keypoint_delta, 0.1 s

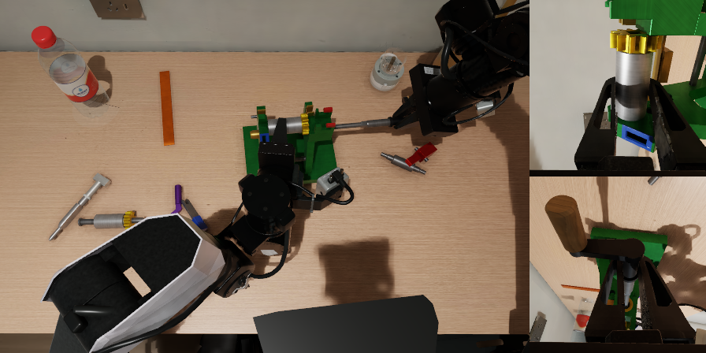R 220 565 323, -37 92 9, 10 13 -99, 12. L 27 552 297, 12 15 98, 4 99 -16, 25. Camera 683, 0 93 37, 100 0 0

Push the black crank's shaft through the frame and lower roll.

R500500500500501489498498512 L502512499497478505499527497
